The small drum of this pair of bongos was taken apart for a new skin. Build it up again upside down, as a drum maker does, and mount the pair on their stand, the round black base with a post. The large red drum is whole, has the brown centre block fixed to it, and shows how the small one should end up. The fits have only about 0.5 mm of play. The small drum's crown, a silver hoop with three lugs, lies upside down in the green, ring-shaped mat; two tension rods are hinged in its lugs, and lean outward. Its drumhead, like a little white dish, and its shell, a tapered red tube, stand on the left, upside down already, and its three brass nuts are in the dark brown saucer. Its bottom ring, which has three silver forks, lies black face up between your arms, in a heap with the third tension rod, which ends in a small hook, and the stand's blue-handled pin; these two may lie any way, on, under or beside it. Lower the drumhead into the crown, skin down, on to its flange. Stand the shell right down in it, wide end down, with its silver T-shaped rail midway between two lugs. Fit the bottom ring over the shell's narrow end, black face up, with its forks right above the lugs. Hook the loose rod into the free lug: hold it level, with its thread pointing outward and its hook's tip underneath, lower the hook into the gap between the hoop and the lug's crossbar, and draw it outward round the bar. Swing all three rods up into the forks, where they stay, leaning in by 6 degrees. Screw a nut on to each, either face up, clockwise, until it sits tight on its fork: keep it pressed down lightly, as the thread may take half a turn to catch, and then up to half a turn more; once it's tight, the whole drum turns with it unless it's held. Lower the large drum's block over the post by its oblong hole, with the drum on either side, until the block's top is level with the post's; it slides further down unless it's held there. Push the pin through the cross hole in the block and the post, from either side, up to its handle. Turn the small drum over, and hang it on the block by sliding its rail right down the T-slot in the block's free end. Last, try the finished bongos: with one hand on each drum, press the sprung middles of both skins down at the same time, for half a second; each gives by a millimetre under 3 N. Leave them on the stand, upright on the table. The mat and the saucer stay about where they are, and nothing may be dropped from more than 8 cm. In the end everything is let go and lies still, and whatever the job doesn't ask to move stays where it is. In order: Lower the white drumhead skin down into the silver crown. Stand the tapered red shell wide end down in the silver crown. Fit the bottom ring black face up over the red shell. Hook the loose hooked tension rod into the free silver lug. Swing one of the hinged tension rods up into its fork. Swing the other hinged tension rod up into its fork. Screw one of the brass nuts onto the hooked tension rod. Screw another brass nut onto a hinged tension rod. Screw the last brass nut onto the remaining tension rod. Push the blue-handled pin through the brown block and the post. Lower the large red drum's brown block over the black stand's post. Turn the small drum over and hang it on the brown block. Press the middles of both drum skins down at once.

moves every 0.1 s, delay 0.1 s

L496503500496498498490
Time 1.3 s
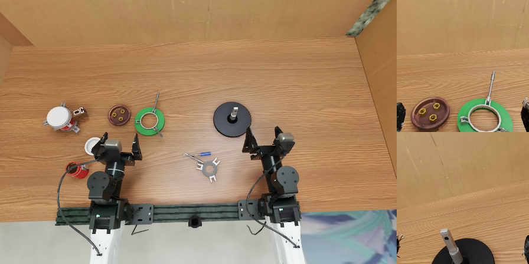C571 R551677313486505599595529512097 L436680308504510599600502496097

L492505500492496495490
L485507501485492491495
L481500501483489487500
L476493502481485483500
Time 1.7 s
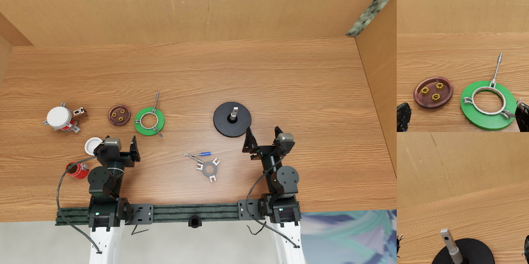C571 R551677313486505599595529512097 L432688308497530596600497504088

L474492503480482480500
L472495504479479478500
L472495505480478478500
L472495506481476478500
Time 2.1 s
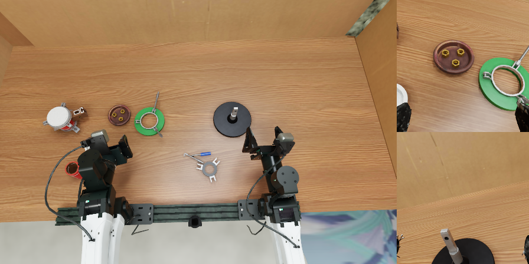C571 R551677313486505599595529512097 L423693306487560579594482530088

L473495508482475479500
L473496509482473480500
L471496509482471481500
L469497509483469482500
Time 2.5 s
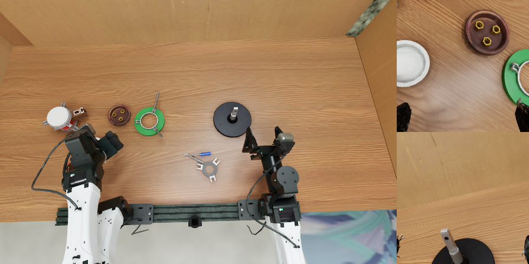C571 R551677313486505599595529512097 L416697305486584553577475559088

L467497510483468484500
L467498510482468486500
L466499511482467488500
L466501510483468490500
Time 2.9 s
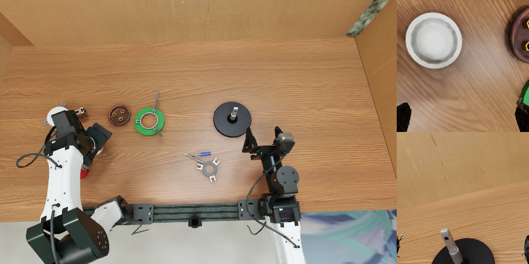C571 R551677313486505599595529512097 L408701305493597522549484586088

L467503509483469492500
L470505509486473494500
L473507509488476495500
L480511508494484499500
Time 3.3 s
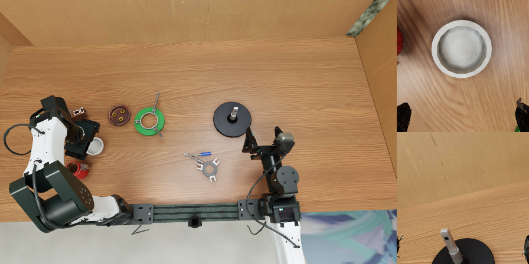C571 R551677313486505599595529512097 L401704306501600500523499597088

L484515509499490502500
L489509507501494503500
L492506502499496502500
L494504499498497501500
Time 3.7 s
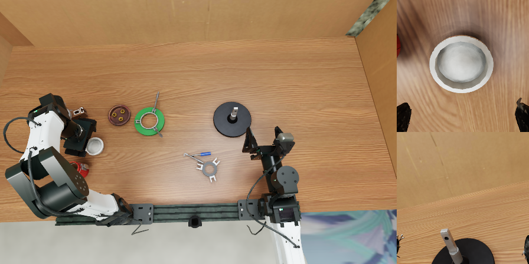C571 R551677313486505599595529512097 L399707309501600500516500599088

L494504499498497501500
L494503499499498501500
L494502499499498502500
L494502500
